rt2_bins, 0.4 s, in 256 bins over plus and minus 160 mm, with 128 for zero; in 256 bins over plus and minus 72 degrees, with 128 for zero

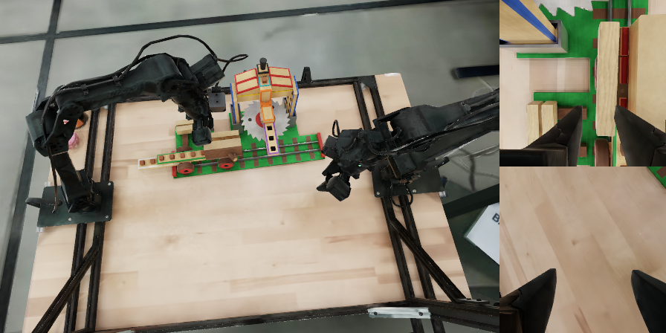R -45 -210 187, -10 52 -85, 80 -46 -38, 51. L 157 74 161, 1 -26 -97, -100 -3 -1, 23. Camera -261 -15 890, 36 -2 -93, -9 -100 -2

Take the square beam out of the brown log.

0 128 128 128 128 128 128 90 124 119 127 127 128 127 178
